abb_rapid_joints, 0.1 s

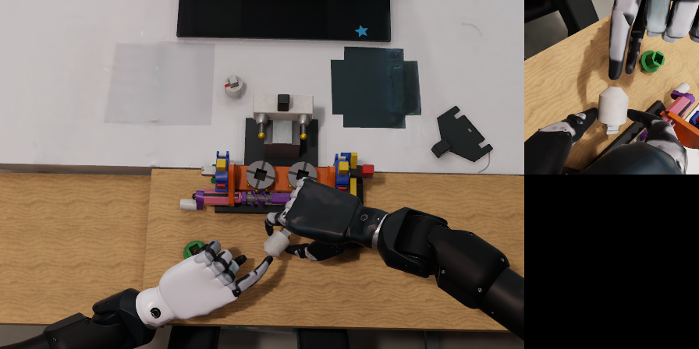R joints -57 -36 71 7 -23 -18 1, 400 -9 82, -19 49 -85, 50 79 35, 29, tips 10 91 163, 10 143 177, -5 100 117, -19 108 113, -38 117 111. L joints -27 36 -65 0 77 14 46, 366 30 86, 66 -63 -40, -14 -63 76, 52, tips 9 94 159, 11 167 162, 26 112 111, 34 109 111, 57 108 108. Camera 119 -9 1117, 35 3 -94, 10 -100 0
T_ROB_R: MoveAbsJ [-56.7,-36.2,70.9,7.2,-23.2,-18.3,1.4], vmax, fine, tool0;
T_ROB_R: g_MoveTo 28.6;
T_ROB_R: Set_thumb [10.4,90.9,162.8];
T_ROB_R: Set_index [10.5,142.6,177.5];
T_ROB_R: Set_middle [-4.9,100.5,117.5];
T_ROB_R: Set_ring [-19.4,108.3,113.1];
T_ROB_R: Set_little [-38.3,117.1,110.5];
T_ROB_L: MoveAbsJ [-26.8,36.0,-64.7,0.3,77.4,13.7,45.6], vmax, fine, tool0;
T_ROB_L: g_MoveTo 52.1;
T_ROB_L: Set_thumb [9.4,94.3,159.5];
T_ROB_L: Set_index [10.9,166.8,162.2];
T_ROB_L: Set_middle [25.9,112.5,111.2];
T_ROB_L: Set_ring [34.2,109.0,110.9];
T_ROB_L: Set_little [57.4,107.9,107.6];

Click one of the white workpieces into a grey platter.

T_ROB_R: MoveAbsJ [-56.1,-34.0,72.9,9.5,-20.4,-20.1,-1.8], vmax, fine, tool0;
T_ROB_R: g_MoveTo 11.9;
T_ROB_R: Set_index [10.5,142.4,177.5];
T_ROB_R: Set_middle [-4.9,100.5,117.3];
T_ROB_L: MoveAbsJ [-26.6,36.0,-64.1,0.2,77.9,13.1,45.1], vmax, fine, tool0;
T_ROB_L: g_MoveTo 49.3;
T_ROB_L: Set_thumb [9.4,94.5,159.4];
T_ROB_L: Set_index [10.8,167.6,162.2];
T_ROB_L: Set_middle [25.8,112.5,111.1];
